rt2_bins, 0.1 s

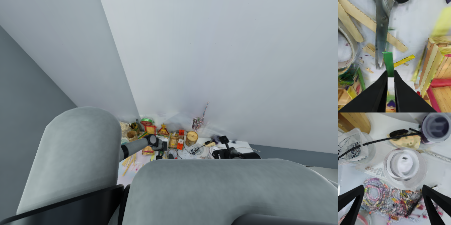R 304 -278 145, 44 8 -89, 17 -98 0, 89. L 388 122 39, 23 -2 -97, 4 100 -1, 9. Base. Camera 65 59 788, 69 0 -72, 0 -100 0

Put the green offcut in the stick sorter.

0 128 128 128 128 128 128 2 136 125 141 129 129 126 239 128 128 128
